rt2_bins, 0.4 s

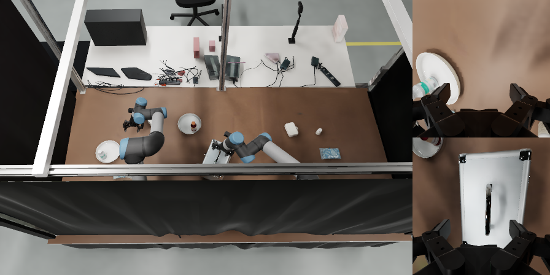R 300 61 263, 11 31 -94, -33 -88 -33, 85. L 539 708 93, -35 39 -85, 20 -86 -48, 85. Camera -493 146 2055, 45 0 -89, 1 -100 0

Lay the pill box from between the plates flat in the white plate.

0 128 128 128 128 128 128 0 162 66 126 99 65 177 1
